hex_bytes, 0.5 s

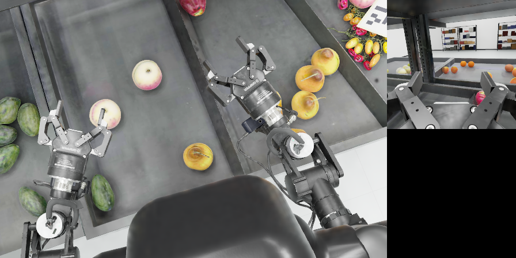R 59 967 389, -61 -14 78, 78 7 62, 87. L -240 1004 278, 20 -5 98, -98 -9 19, 87. Camera 1309, 0 98 22, 100 0 0

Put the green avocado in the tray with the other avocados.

66572F6688116267F100094774667979A96E7F6000
